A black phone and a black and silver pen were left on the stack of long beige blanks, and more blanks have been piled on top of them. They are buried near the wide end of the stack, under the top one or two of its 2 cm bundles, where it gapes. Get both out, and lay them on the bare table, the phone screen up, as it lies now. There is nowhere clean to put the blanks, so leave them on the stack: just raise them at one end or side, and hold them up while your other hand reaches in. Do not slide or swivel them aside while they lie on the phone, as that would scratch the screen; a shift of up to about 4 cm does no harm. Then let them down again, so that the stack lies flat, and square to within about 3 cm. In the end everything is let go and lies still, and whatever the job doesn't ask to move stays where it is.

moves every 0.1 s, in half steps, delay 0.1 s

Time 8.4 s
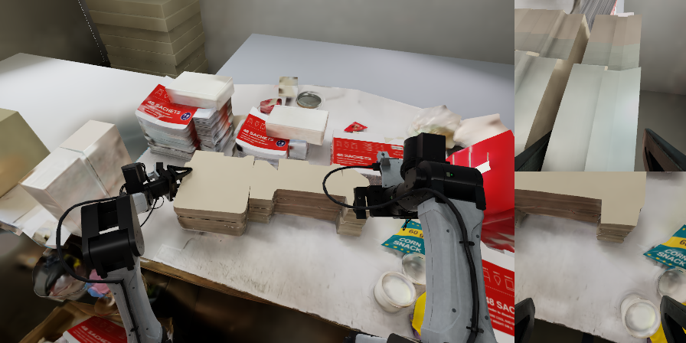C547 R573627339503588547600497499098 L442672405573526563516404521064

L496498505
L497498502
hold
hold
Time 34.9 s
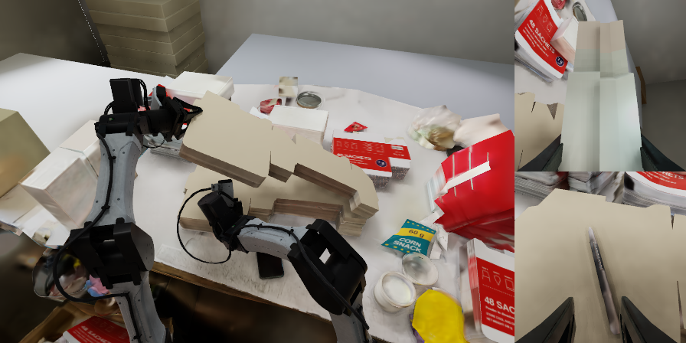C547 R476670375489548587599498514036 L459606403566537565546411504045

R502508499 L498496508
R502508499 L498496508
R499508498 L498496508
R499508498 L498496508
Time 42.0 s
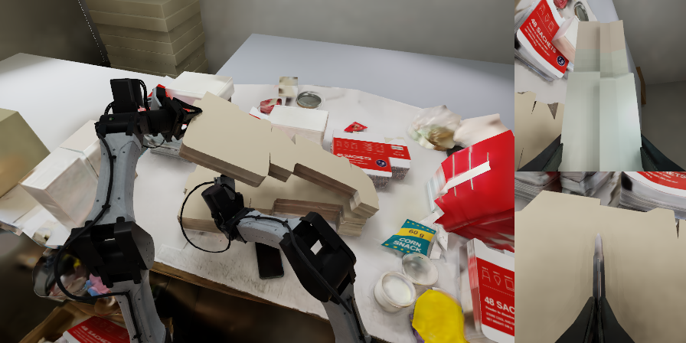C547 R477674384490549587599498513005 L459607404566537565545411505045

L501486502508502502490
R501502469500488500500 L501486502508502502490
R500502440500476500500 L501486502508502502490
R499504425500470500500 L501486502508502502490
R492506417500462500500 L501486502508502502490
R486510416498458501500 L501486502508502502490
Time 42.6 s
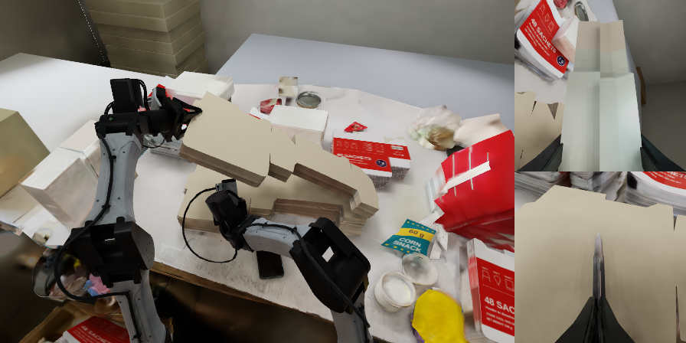C547 R478671372479548585597498525005 L459607403566538565545411505045

R490518418497460499500 L501488502508502502490
R486516416497460499500 L495500503509500500490
R486516411497458499500 L489512504508500498490
R488518415497460499500 L484520504507500496490
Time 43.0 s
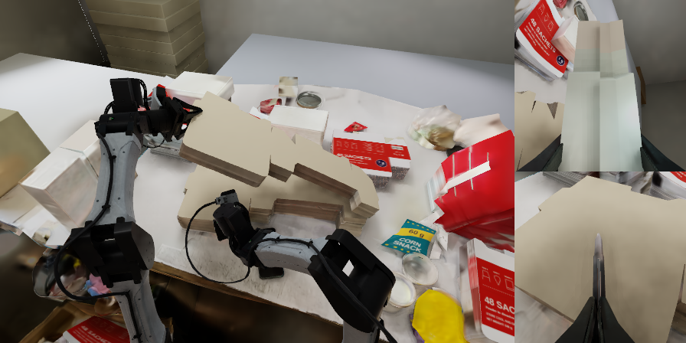C547 R478671361466548581592498540005 L459608404567537565545411505045

R490528414497458499500 L478536501507500492490
R490538414499458498500 L473544497508500491490
R493546414498460497500 L475542493511500491490
R490564430497466499500 L478540490514502492490
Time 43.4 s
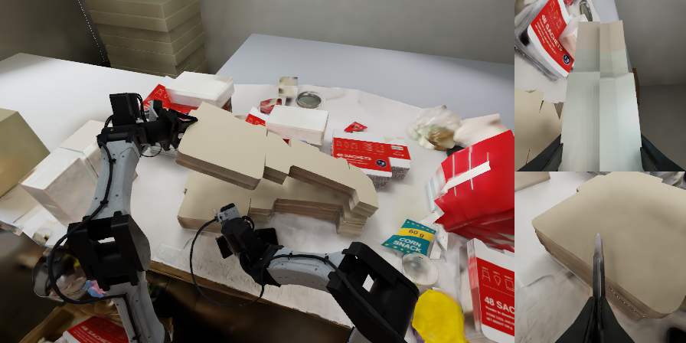C547 R478674349452549573583498556005 L453621406568535564537408511045

R491578448498472501500 L480536489518502492490
R492592458498478501500 L482532485521502493490
R493610472497484499500 L484532484521502493490
R494616478496488498500 L483532487521502493490
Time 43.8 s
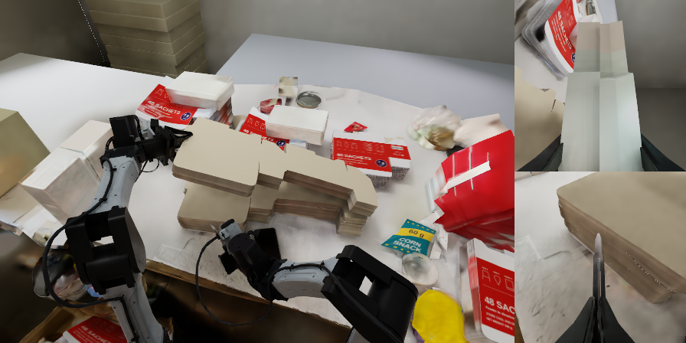C547 R477684343445548568577498563005 L448634406571530564528405513045

R497612486499490498500 L483534487520502491490
R498578488501492502500 L490512487519502496490
R499554489501492502500 L488526491515500494490
R499536489500494504500 L484546493510498490490
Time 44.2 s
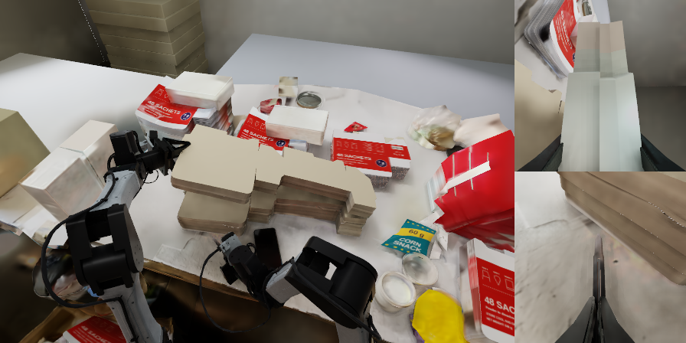C547 R477696343445549567577498564005 L446639406573523565525403506045

R500538488498494501500 L477572492504498484490
R505548485496494498500 L474598494495496480490
R509548483494494494500 L477606499495496480490
R509546483494494494500 L478604498494496481490
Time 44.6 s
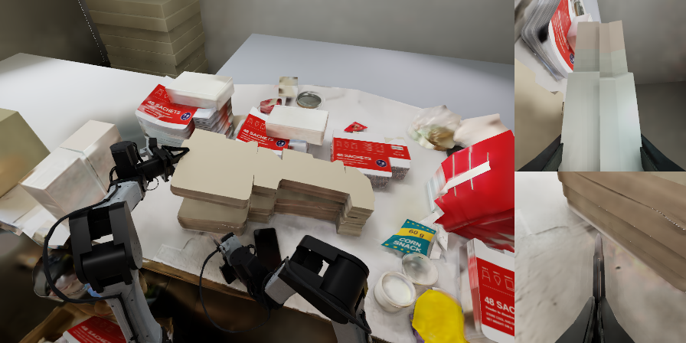C547 R475696344443545569577499564005 L444649405575515565518402502045

R511544482494494494500 L485578497494494485490
R511544482493494492534 L490568494495494487490
R511544480493494492534 L491562492495494487490
R511544480492494491519 L493564492493494488490
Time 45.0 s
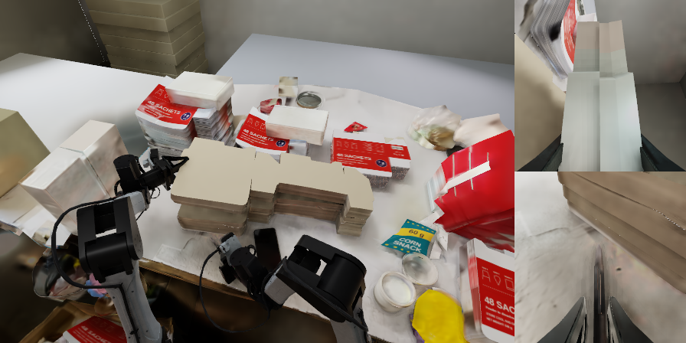C547 R475696344443544569577499564037 L442657406576511564512401502045

R511544480491494492500 L493558492494494490490
R512542481492494493500 L495548491495494491490
R507526489494496494500 L497544490493494492490
R504510495 L497542490493494492490
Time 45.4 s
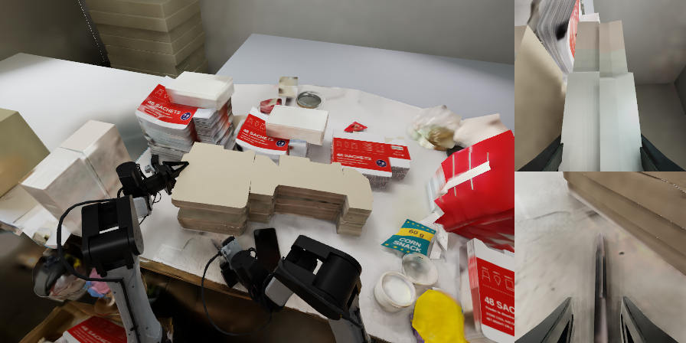C547 R477701341443549566575499566038 L442662406576508564509400503045

R500500500 L499542489493494492490
L499544489493492492490
L499544489493492492490
L499540489493492492490
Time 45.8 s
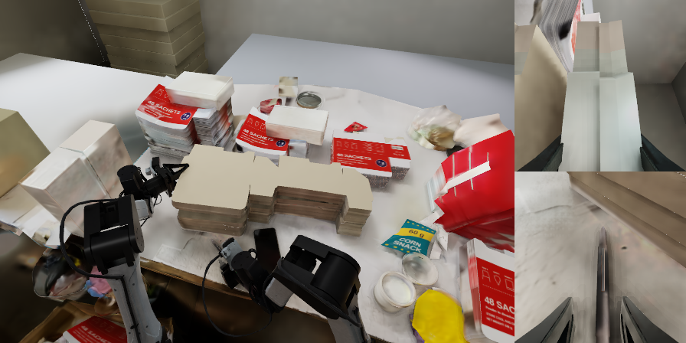C547 R477701341442549566575499566038 L441665406577507564507400503045

L500534491494492494490
L501528490493492495490
L501524490493492495490
L501524490493492495490
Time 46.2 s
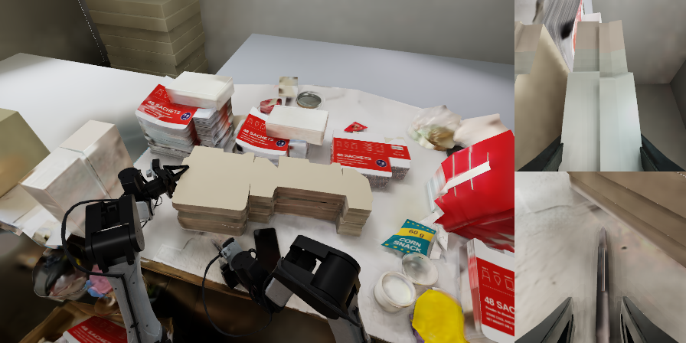C547 R477701341442549566575499566038 L441666406577507564506400503045

L501524490494492497490
L501522493494494497490
L502518496494494497490
L502512499496494498490
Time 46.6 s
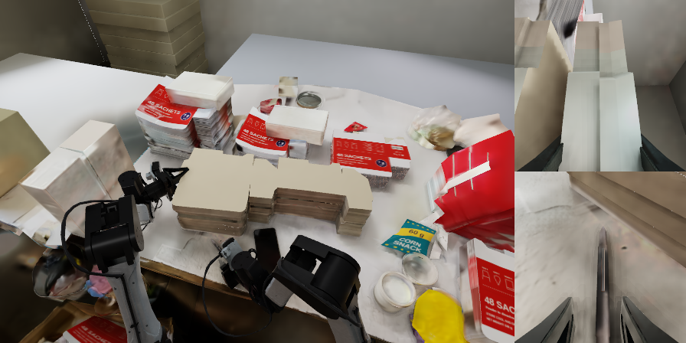C547 R477701341442549566575499566038 L441668404576506565505400504045

L499508503496494498490
L498504504
L497500506
L497500506
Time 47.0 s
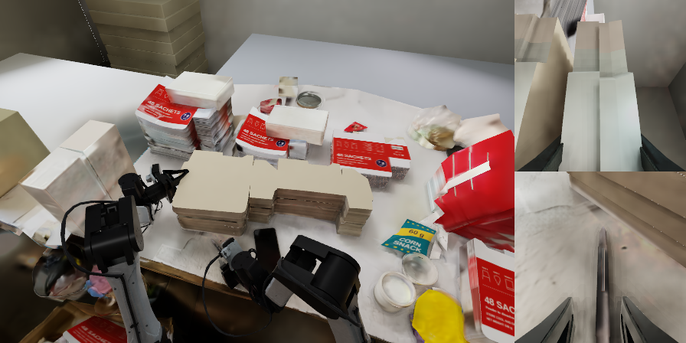C547 R477701341443549566575498566038 L441669404576506565504400505045

R500472500500500500506 L499510510489496504514
R500444500500500500506 L500520512478496510513
R500418500501500502509 L501514511471496521530
R498402504503500505507 L504490507476502534517
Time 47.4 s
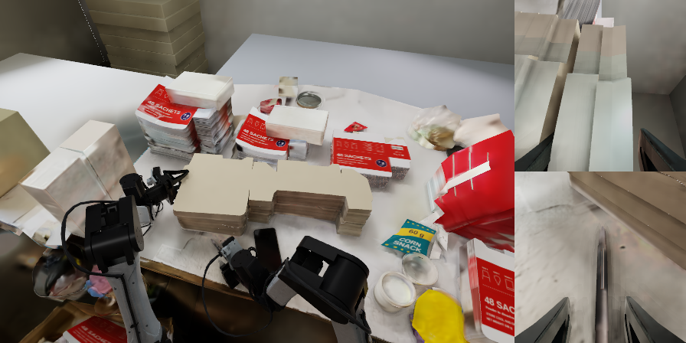C547 R477696341443551565574498567046 L441672405574513566504401515066

R506404503502500503509 L498498497474502540500
R519412501501500502506 L490510483474506540494
R521440500 L490508474481508531494
R529442502500502500506 L490504462486512524504
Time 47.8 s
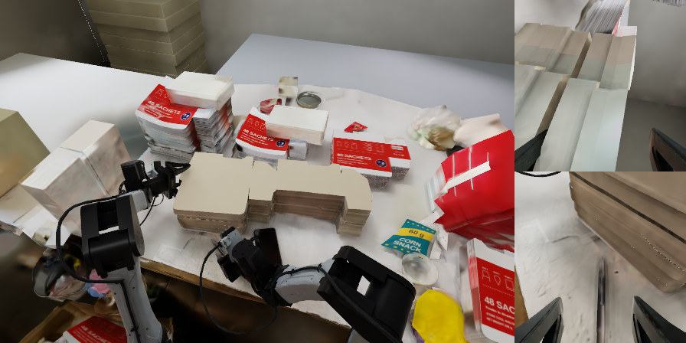C547 R480680340442549565574498567056 L438666408567531568520405524072

R534438504500502500506 L494508448487516517505
R528442505 L499582441468514509500
R513454506 L500658443449510499500
R499478507 L501688449441508494500
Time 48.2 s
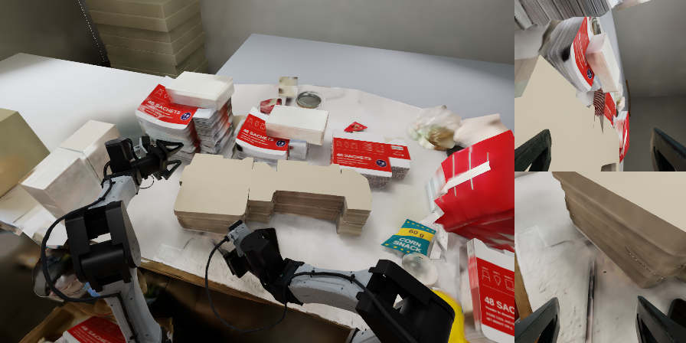C547 R484674340443550566575498566060 L437648408566527570530405508076

R495492507 L503682452443508493500
R494484510 L504678454445508492500
R493480511504500507500 L502676455447506491500
R491478512504500507500 L503668457449506492500
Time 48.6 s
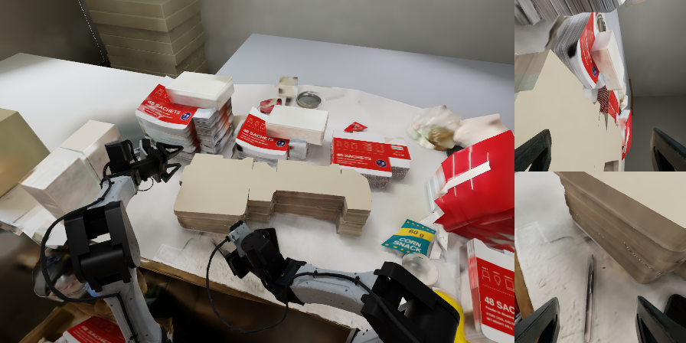C547 R485675339444552564574498567060 L437651407566530569531405512076

R491478512504500507500 L507654459451506491500
R493484508506500506500 L498616453459506493500
R496492505 L486570443469506494500
R498496504 L470518434476504498509
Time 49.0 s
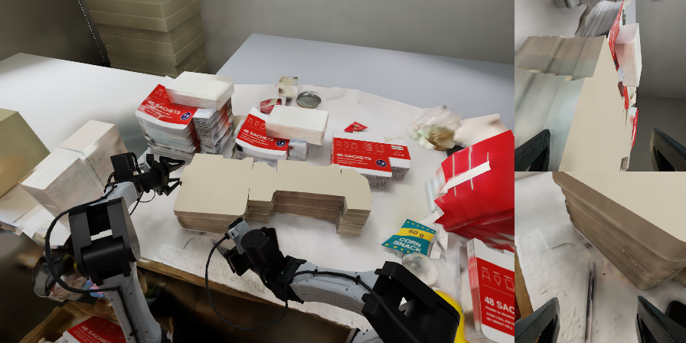C547 R484673340443549565574498567060 L435666403567537564529407523076

L464490433477504499509
L479476438478506498505
R502506499 L495450450484506500505
R502508499 L508440457487508501505
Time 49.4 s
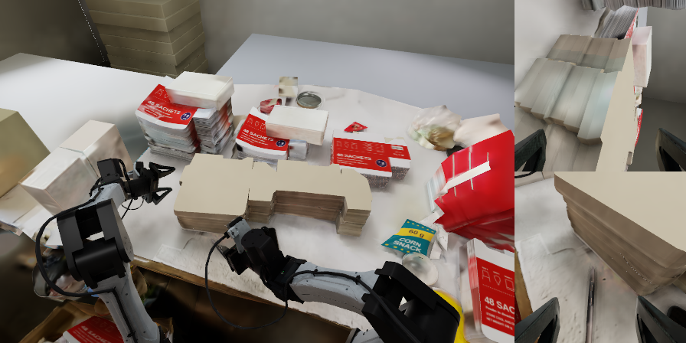C547 R483672341442548566574499567060 L427667398565542563530409529086

R503508498 L511440459487508498500
R503508498 L509446463487506498500
R503508498 L508458461486504496500
R503508498 L510464462485504497500
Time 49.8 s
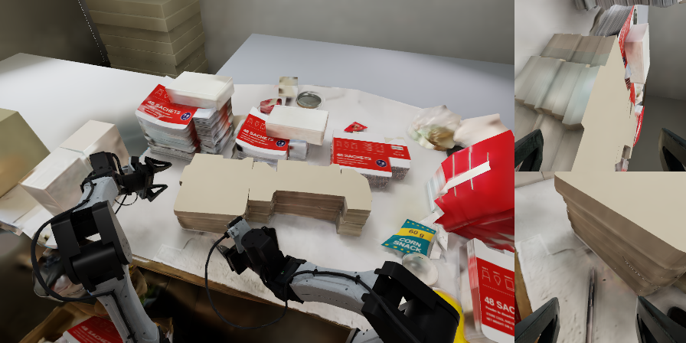C547 R483672341442548566574499567060 L426661396566544561533410529088

R503508498 L510464465486504496500
R503506498 L509460467487504498500
R503504498 L508460466489502497500
L509464467489502497500
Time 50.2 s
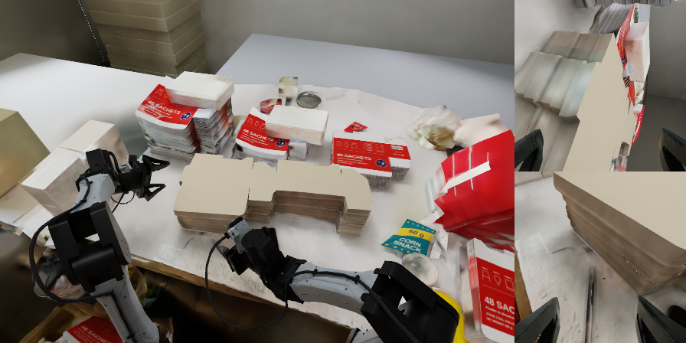C547 R484672341442548566575498567060 L425659395566545561533411530088

L512470468489502497500
L514474471489502497500
L515474473489502497500
L513474474489502497500
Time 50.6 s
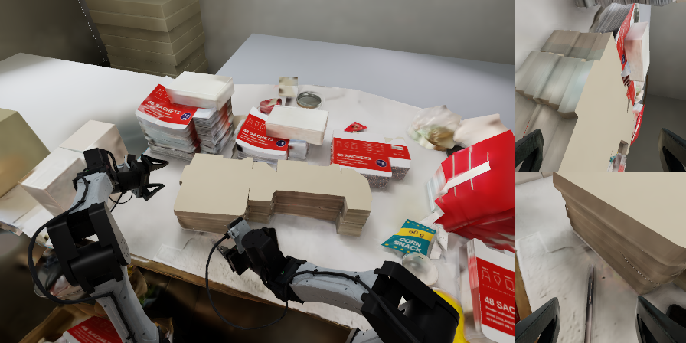C547 R484672341442548566575498567060 L425658394566545560533411531088

L513474474492502498500
L511478475492502498500
L512492477489502497500
L509506483487500494500
